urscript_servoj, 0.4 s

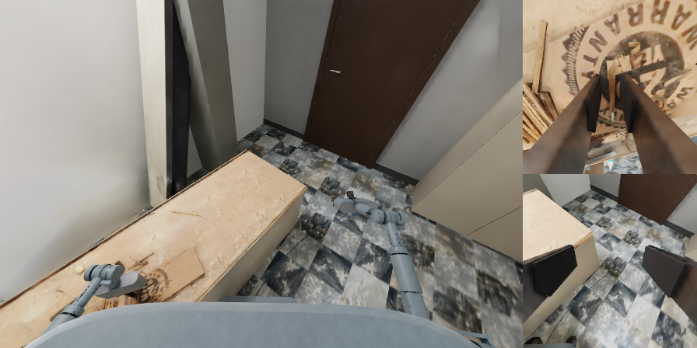R joints 114 -76 -87 -79 16 51 -8, 635 -432 252, 74 -4 -67, -1 -100 5, 88. L joints -73 -76 89 -96 -14 74 -19, 240 563 35, -1 0 -100, 32 -95 0, 22. Base. Camera 72 0 1016, 69 0 -72, 1 -100 1
servoj([1.9953, -1.3218, -1.5139, -1.3720, 0.2712, 0.8825, -0.1340]) # right
rq_move(1) # right
servoj([-1.2783, -1.3281, 1.5499, -1.6800, -0.2405, 1.2960, -0.3311]) # left
rq_move(191) # left
set_base([0.000, 0.000, 0.0000])

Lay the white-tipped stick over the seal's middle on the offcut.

servoj([-1.2804, -1.3293, 1.5499, -1.6684, -0.2397, 1.2868, -0.3311]) # left
rq_move(197) # left
